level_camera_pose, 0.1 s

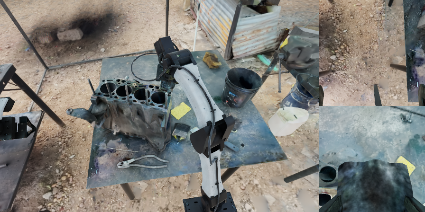R 42 496 578, 1 78 63, 99 8 -11, 59. L -486 491 298, -6 87 49, 99 -1 14, 98. Camera 799, 0 77 64, 100 0 0
R510624394501578563599508489059 L378623325494587549599499514098

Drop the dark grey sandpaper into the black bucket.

R525625400506577564599505485055
